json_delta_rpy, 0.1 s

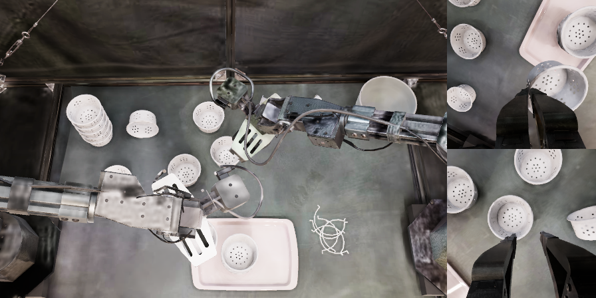R 228 -24 92, 21 33 -92, 79 -61 -4, 26. L 24 83 162, 19 -6 -98, -86 -49 -14, 1. Camera -172 11 955, 40 1 -92, 0 -100 -1

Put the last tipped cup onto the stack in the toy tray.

{"right": {"position": {"x": 1.0, "y": 0.5, "z": -2.3}, "grip": 0.44}, "left": {"position": {"x": -0.7, "y": 0.0, "z": -1.2}, "grip": 0.00}}
